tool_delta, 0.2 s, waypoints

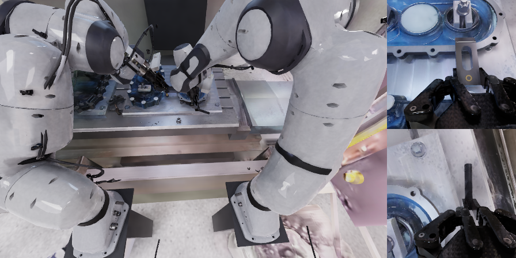R 50 636 604, 25 96 -8, -21 -3 -98, 14. L -136 624 749, 64 77 5, 7 0 -100, 41. Camera 683, 4 81 58, 100 -5 0

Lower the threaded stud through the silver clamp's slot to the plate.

R486492471498471494486 L498501501500500500460
